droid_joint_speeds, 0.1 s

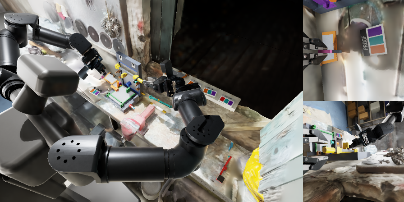R joints -89 -49 103 -93 -78 3 45, 485 -31 216, -3 94 -34, 99 0 -10, 31. L joints 62 116 42 -106 -44 -33 -47, 453 347 71, 33 12 -94, -3 99 12, 8. Camera 12 -461 824, 48 41 -77, 65 -76 0

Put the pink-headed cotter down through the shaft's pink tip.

[0.00, 0.00, 0.00, 0.00, 0.00, 0.00, 0.00, 0.70, 0.08, -0.34, 0.02, -0.61, -0.93, 0.64, -0.24, 1.00]
